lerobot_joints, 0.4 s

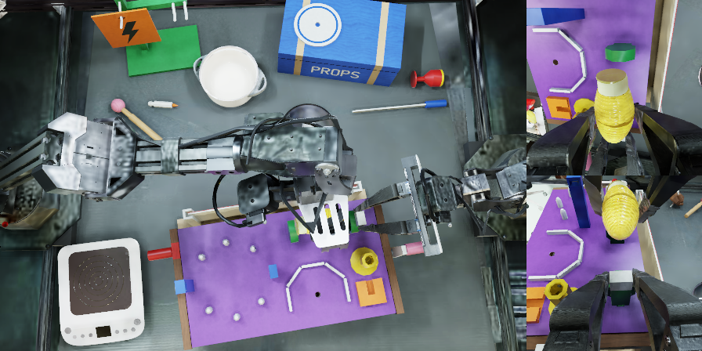R joints 17 -31 69 26 -20 -21, -71 -142 179, -15 93 -35, 99 15 -1, 22. L joints -3 41 -57 -13 102 165, -77 -74 212, -22 -3 -97, 96 13 -23, 38. Camera -163 12 949, 21 1 -98, -2 -100 -1
{"right_j1.pos": 17.0, "right_j2.pos": -31.1, "right_j3.pos": 69.0, "right_j4.pos": 26.2, "right_j5.pos": -20.3, "right_j6.pos": -21.1, "right_grip.pos": 35, "left_j1.pos": -2.5, "left_j2.pos": 41.0, "left_j3.pos": -56.6, "left_j4.pos": -13.4, "left_j5.pos": 101.8, "left_j6.pos": 165.2, "left_grip.pos": 60}

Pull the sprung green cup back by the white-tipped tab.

{"right_j1.pos": 17.0, "right_j2.pos": -31.1, "right_j3.pos": 69.0, "right_j4.pos": 26.1, "right_j5.pos": -20.3, "right_j6.pos": -21.1, "right_grip.pos": 27, "left_j1.pos": -3.3, "left_j2.pos": 37.9, "left_j3.pos": -44.5, "left_j4.pos": -11.4, "left_j5.pos": 90.5, "left_j6.pos": 166.9, "left_grip.pos": 0}
